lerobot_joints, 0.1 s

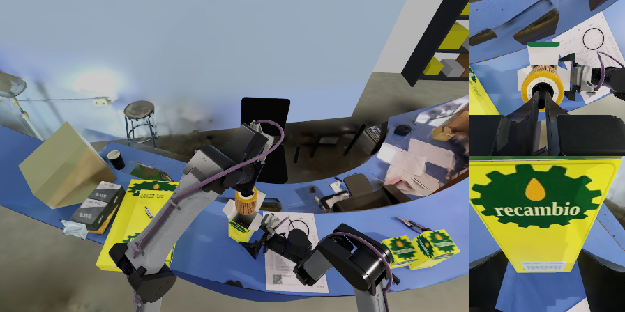R joints 40 121 34 81 -21 -1, 313 27 37, 49 87 -10, 87 -49 -1, 85. L joints -41 109 136 -78 -8 -9, 330 45 322, 57 -31 -76, -48 -88 0, 8. Camera -63 73 885, 66 2 -75, 4 -100 1
{"right_j1.pos": 39.7, "right_j2.pos": 121.2, "right_j3.pos": 34.0, "right_j4.pos": 81.3, "right_j5.pos": -20.9, "right_j6.pos": -1.5, "right_grip.pos": 98, "left_j1.pos": -41.2, "left_j2.pos": 108.7, "left_j3.pos": 136.5, "left_j4.pos": -77.7, "left_j5.pos": -8.1, "left_j6.pos": -9.4, "left_grip.pos": 9}

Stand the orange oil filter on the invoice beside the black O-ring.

{"right_j1.pos": 38.7, "right_j2.pos": 111.7, "right_j3.pos": 30.6, "right_j4.pos": 73.9, "right_j5.pos": -21.8, "right_j6.pos": -2.0, "right_grip.pos": 100, "left_j1.pos": -41.2, "left_j2.pos": 108.7, "left_j3.pos": 136.5, "left_j4.pos": -77.7, "left_j5.pos": -8.1, "left_j6.pos": -9.4, "left_grip.pos": 0}
